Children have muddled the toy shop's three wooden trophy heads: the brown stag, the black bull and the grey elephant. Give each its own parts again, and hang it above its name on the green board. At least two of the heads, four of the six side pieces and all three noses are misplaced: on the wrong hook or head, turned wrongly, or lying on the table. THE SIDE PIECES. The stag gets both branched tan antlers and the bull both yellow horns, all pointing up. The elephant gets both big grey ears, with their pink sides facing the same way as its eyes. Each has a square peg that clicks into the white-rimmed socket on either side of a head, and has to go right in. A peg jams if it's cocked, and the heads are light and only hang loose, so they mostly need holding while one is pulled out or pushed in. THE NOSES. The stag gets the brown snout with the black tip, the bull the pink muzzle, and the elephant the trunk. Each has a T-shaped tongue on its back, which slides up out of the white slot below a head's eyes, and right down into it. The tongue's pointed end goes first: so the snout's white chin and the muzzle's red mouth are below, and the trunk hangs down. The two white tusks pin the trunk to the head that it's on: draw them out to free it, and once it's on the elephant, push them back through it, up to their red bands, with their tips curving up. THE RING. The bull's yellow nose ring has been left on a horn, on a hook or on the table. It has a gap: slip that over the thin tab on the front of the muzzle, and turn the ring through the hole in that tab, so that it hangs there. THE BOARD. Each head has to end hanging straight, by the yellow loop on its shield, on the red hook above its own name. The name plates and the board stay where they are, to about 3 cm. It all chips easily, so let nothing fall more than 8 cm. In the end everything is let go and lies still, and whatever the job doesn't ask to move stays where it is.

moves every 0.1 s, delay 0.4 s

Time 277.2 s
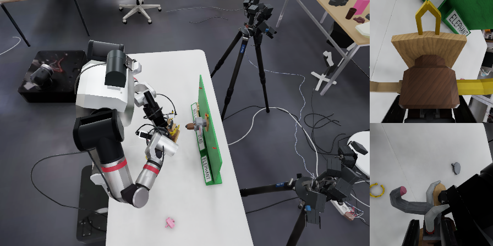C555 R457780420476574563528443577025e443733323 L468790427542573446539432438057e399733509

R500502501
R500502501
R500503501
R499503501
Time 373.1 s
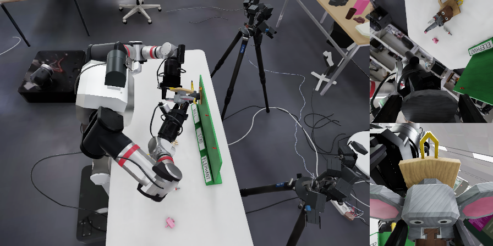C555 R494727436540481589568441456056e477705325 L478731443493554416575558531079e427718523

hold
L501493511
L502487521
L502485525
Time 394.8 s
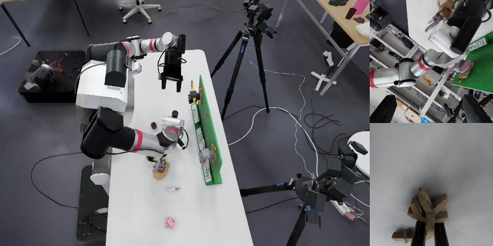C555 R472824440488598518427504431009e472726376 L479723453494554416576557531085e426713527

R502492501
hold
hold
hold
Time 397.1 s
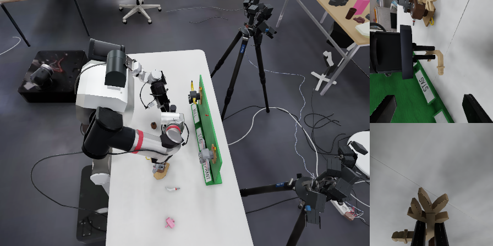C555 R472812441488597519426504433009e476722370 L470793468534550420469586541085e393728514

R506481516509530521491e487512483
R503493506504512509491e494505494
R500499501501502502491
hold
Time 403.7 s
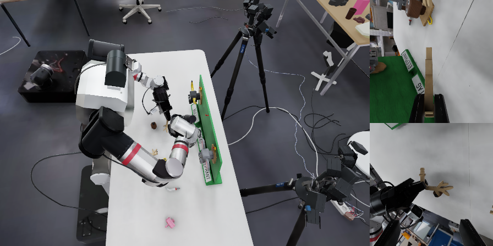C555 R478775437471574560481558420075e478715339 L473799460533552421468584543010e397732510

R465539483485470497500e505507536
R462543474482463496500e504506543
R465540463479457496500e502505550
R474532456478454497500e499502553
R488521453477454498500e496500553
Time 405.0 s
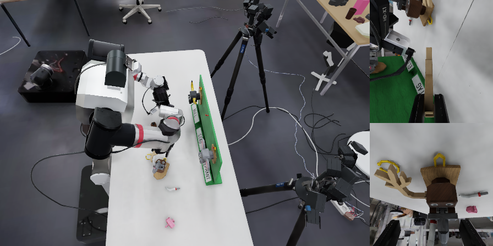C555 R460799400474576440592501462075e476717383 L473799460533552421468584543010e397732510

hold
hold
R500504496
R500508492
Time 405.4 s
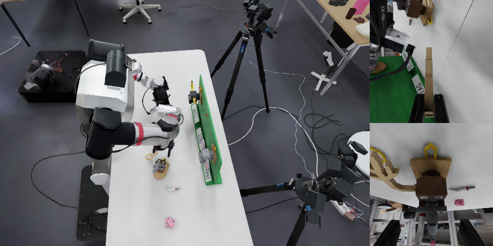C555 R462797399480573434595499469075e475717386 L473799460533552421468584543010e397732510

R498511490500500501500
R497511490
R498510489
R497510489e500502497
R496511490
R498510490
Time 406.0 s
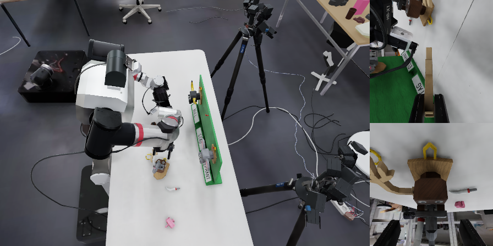C555 R461800396479573435595500469075e475718385 L473799460533552421468584543010e397732510

R497510490
R497511490
R497511490
R497511489
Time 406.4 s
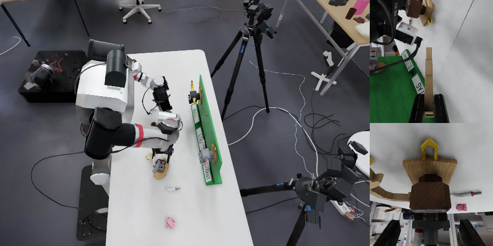C555 R460804392479573435595500469075e475719383 L473799460533552421468584543010e397732510

R498507492
R499504495e496507494
R499502498500499500460e496506495
R497501500500500501460
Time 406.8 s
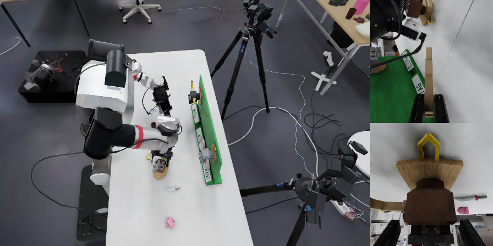C555 R459809388479573435595500469075e474721381 L473799460533552421468584543010e397732510

R499501500500500501460
R500501500500500500460
R499500500500500500460
R499500500500501500460
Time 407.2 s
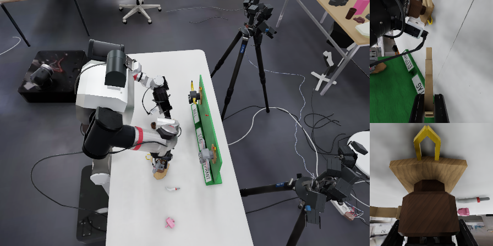C555 R459810386480573434595500470060e473723379 L473799460533552421468584543010e397732510

R499494500
R500488500
R501472500
R501459501
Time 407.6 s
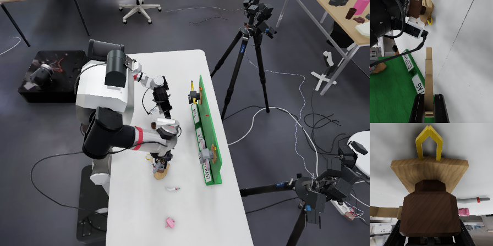C555 R459810386479572434595500470057e473723379 L473799460533552421468584543010e397732510

R502474501
R502493501
hold
hold
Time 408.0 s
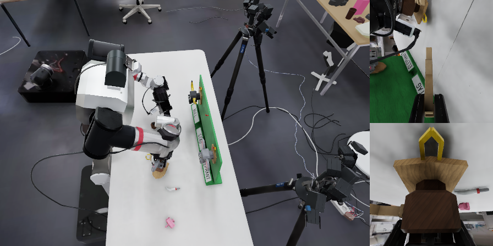C555 R458802386479572434595500469057e476720376 L473799460533552421468584543010e397732510

hold
Re501499500
R501499501501502498490e502498499
R501500503501506497490e503497498
R502501504502509496490e503497497
R503502506503511494490e504496495
R503501508503513493490e505495495
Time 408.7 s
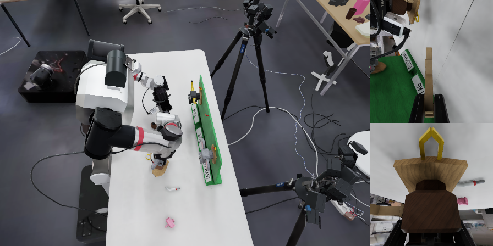C555 R458798387479573435595500469057e479717374 L473799460533552421468584543010e397732510

R503500511503516492490e505494495
R505500512503519491490e506492493
R505500514504521491490e507491492
R506499515504523491490e507490491
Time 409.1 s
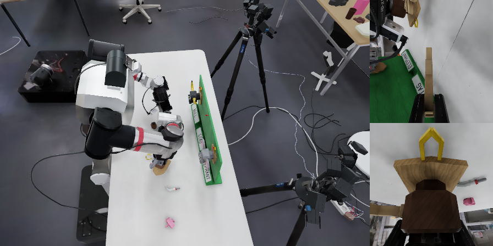C555 R459799389475576440589494455057e480716373 L473799460533552421468584543010e397732510

R507497517504524491490e507490490
R509496519504526491490e507489490
R510495521505528492490e508488489
R512493522505529492490e508487488
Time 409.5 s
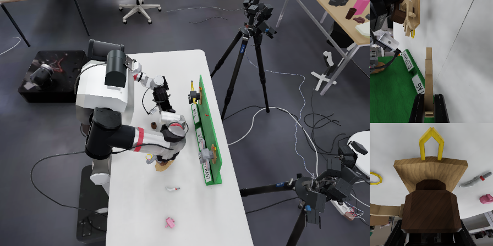C555 R461799394470583452570485430057e483713370 L473799460533552421468584543010e397732510

R513491523504530493490e507487489
R513489525504531494490e506487489
R515487525505532495490e506486488
R516484525505532496490e506486488
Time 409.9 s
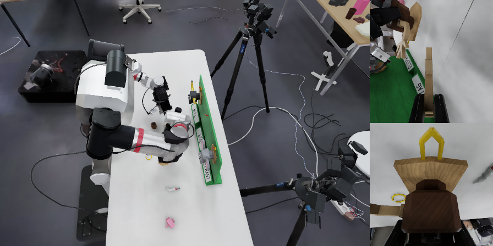C555 R465797402465589471534483407057e486708365 L473799460533552421468584543010e397732510

R518482525505532497490e505486489
R518481526505531499490e504486490
R519479525505531500490e504487490
R519478525506530501490e503487489
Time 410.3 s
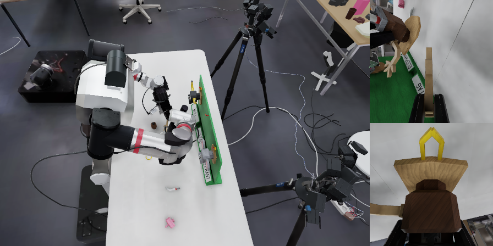C555 R471793413465593494485487402057e488703361 L473799460533552421468584543010e397732510

R519477524506528502490e503487490
R519475522506527503490e502487490
R519474520506526504490e502488490
R519475518506524505490e501488491
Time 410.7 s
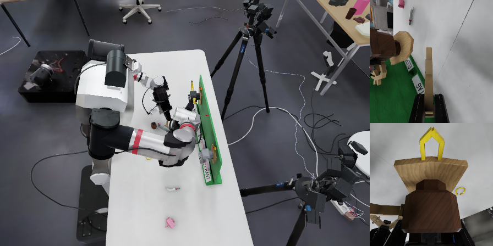C555 R479785423468593516440494420057e490697356 L473799460533552421468584543010e397732510

R517476517506522505490e501489492
R516477516506520504490e501490492
R514478514506517504490e500491493
R513480511505515504490e500492494
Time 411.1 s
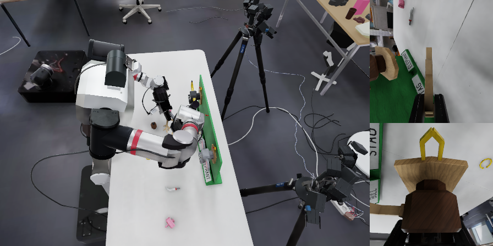C555 R487775432474590536414495450057e491692351 L473799460533552421468584543010e397732510

R511483509504513504490e500494495
R508486508504510503490e500495496
R506489506503507502490e500496497
R504493503502503501490e500497499
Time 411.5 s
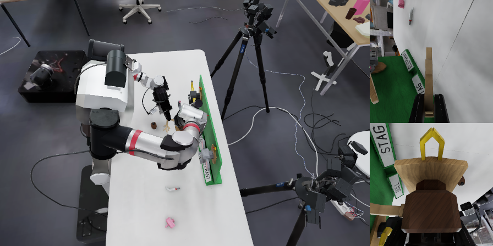C555 R493766438480585549403491476057e491688348 L473799460533552421468584543010e397732510

R502496502e500499500
R502498501
R501499501
R501499501
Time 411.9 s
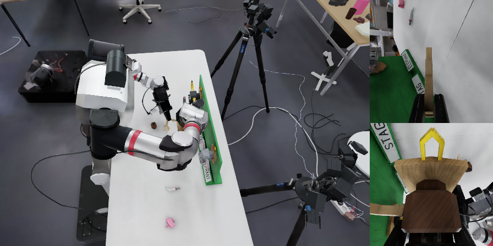C555 R496761440483582555401487489057e491686347 L473799460533552421468584543010e397732510

R501499501
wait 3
L497494508
L493489516
L495494513
L498499504
hold
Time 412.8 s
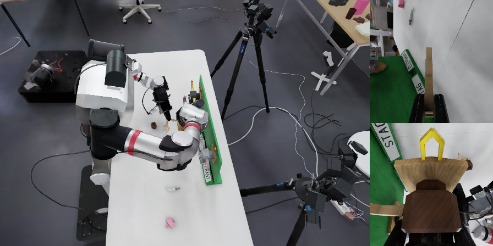C555 R496761440483581556401487489057e491686347 L473798460533552421468585543010e397731511

hold
L497492484495500497491e494502495
L494470448484497492491e480508481
L493441418472492487491e465512464
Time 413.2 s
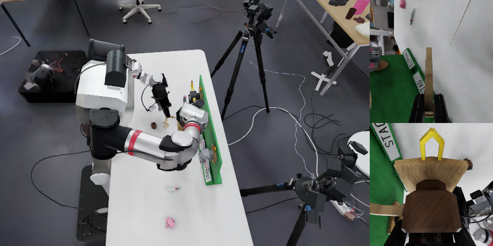C555 R496761440483581556401487489057e491686347 L472796464533552421468585543010e394730511

L496419419466487484491e459510455
L502418443469484487491e464505456
L504443471480488493491e476501470
L501478491492495497491e490500487
L500497499
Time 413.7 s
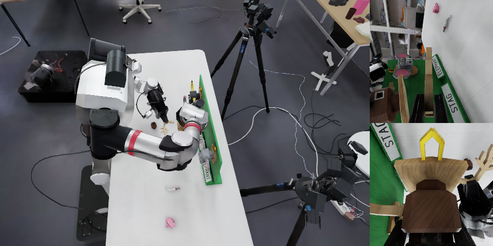C555 R496761440483581556401487489057e491686347 L470778440546522414480597514010e386732503

hold
hold
hold
L503501500
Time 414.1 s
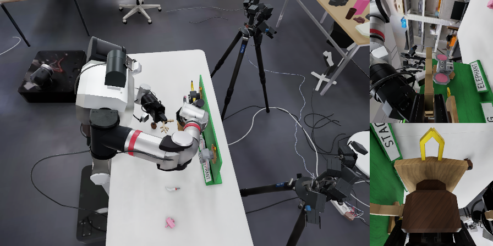C555 R496761440483581556401487489057e491686347 L471758429558496419490599488010e377733492

L506502500
L508501500
L508501500500501500491
L509502501
L509502501
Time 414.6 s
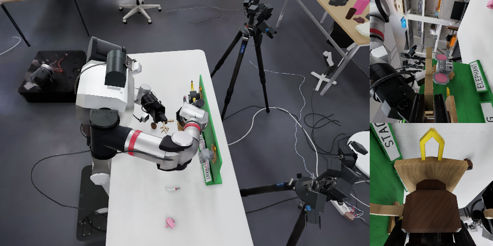C555 R496761440483581556401487489057e491686347 L472759429558496419490599488010e378734492

L508501501500501500491
L508501501
L508501501501501499491
L509501501
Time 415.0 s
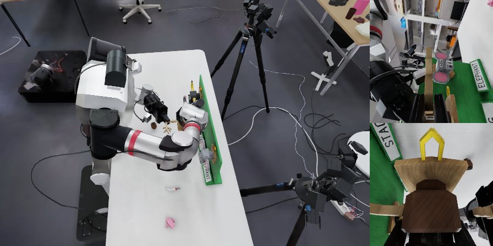C555 R496761440483581556401487489057e491686347 L475760429557496418489599488010e381735493

L506501501
L502501501
L503501501
L507500501
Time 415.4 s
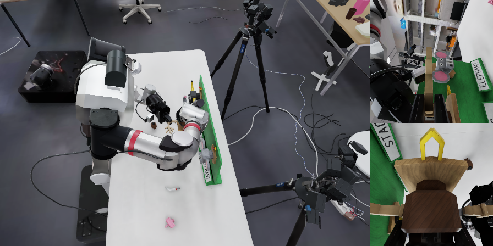C555 R496761440483581556401487489057e491686347 L478760429556496417489599488010e384737493

L506500501
L505500501
L506500501
L506500501
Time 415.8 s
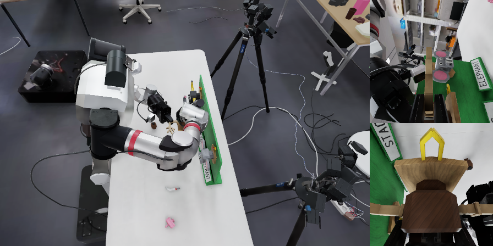C555 R496761440483581556401487489057e491686347 L480761430556496417489599488010e386737494

L506500501
L506500502
L507501502
R498500501 L506501501
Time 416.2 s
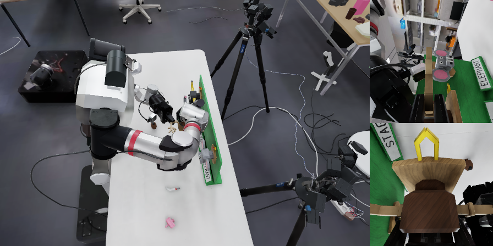C555 R497761440484581556401488489057e491686346 L481761430556496417489599488010e388738494

L504501501
L504501501
L505501501
L505501501
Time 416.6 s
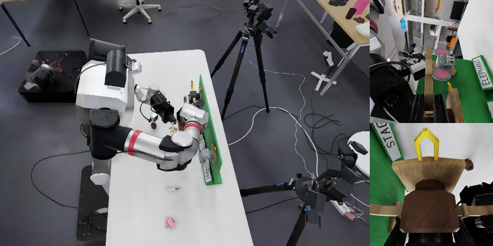C555 R497761440484581556401488489057e491686346 L483761430556496417490599488010e389738494

L504501500
L504501501
R498499501 L505501501
R498499501 L506501501
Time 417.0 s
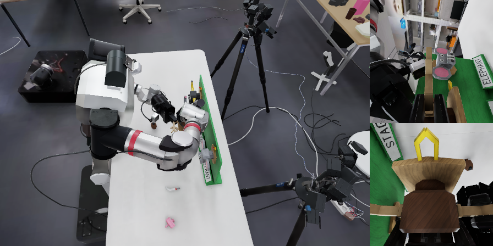C555 R497761440484581556401488489057e491686346 L485761430556496417490599488010e390739494

R497499501 L506501501
R496499501 L506501502
R496499501 L505501502
R495499501 L504501502
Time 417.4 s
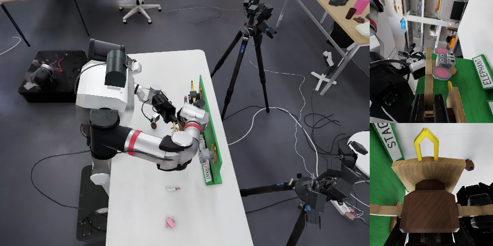C555 R498761440484581556401488490057e491686346 L485761430555496417490599488010e391739494

R495500501 L504501502
R495500501 L504502502
R495499501 L504502502
R495499501 L504501502
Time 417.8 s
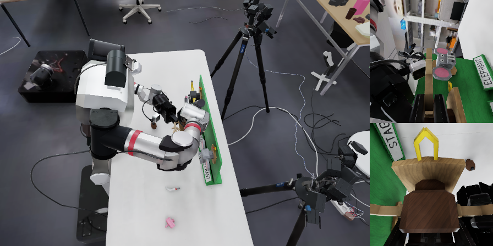C555 R498761440485581556401489490057e491686346 L486761430555496417490599488010e392739494

R495500501 L504501503
R495500501 L504501503
R495499501 L505501503
R495499501 L507501503
R495500501 L508501503
R494500501 L507502503
R493500501 L507502504
R492500501 L508501504
R492500501 L509501504
R492500501 L509501504
R491500501 L508501505
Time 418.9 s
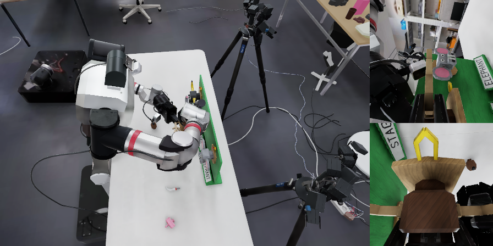C555 R499761440486581556401489490057e491686346 L487761430555495416490599488010e393740494

R490500501 L507501505
R490500501 L507502505
R490500501 L507502505
R490500501 L506501505
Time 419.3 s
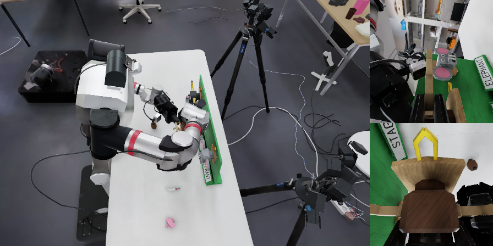C555 R500760440486581556401490491057e491686346 L488761429554495416490599488010e394740494

R490500501 L506501505
R490500501 L506502505
R490501501 L506502505
R490501501 L503501504
R490500501 L500500504
R490501501 L501500504
R491501501 L500500503
R492501500 L499499502
R493501500 L498499502
R495502500 L500500502500500500514
